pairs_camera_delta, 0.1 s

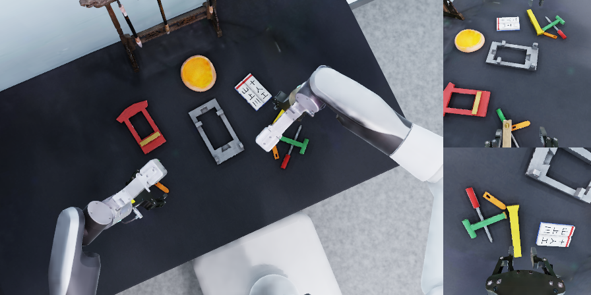R 163 -97 1207, -16 10 98, -75 -66 -6, 31. L -175 99 1168, 38 -23 90, 66 75 -9, 69. Camera 1274, 0 -12 -99

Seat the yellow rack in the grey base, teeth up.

R: position x=-1 y=+0 z=-2 rotation rx=+0.1 ry=+4.3 rz=-3.9 grip=-1 | L: position x=-1 y=+0 z=+0
